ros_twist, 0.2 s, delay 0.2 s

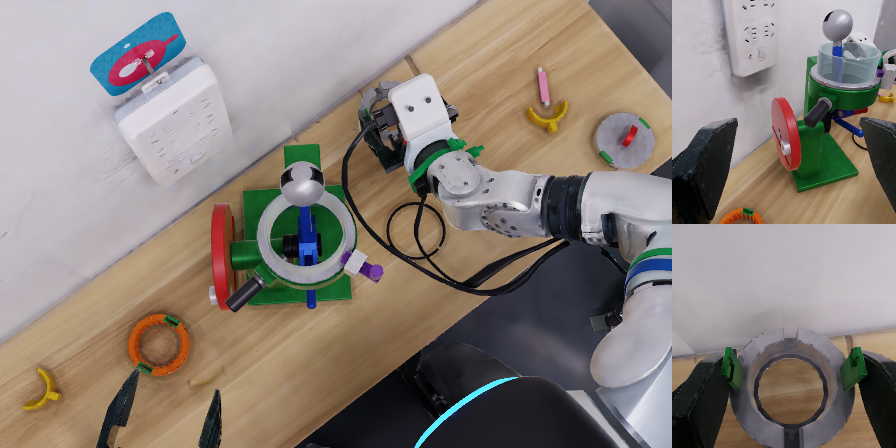R 365 -194 102, 86 -13 -50, -15 -99 0, 63. L 226 167 244, 62 -78 -5, -78 -62 0, 69. Camera 127 59 1050, 17 -12 -98, -60 -80 0

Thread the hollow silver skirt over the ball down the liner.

right_twist: {linear: {x: 0.000, y: -0.001, z: 0.001}, angular: {x: 0.00, y: 0.00, z: 0.00}}
right_gripper: {position: 0.051}
left_twist: {linear: {x: 0.000, y: 0.000, z: 0.000}, angular: {x: 0.00, y: 0.00, z: 0.00}}
left_gripper: {position: 0.070}
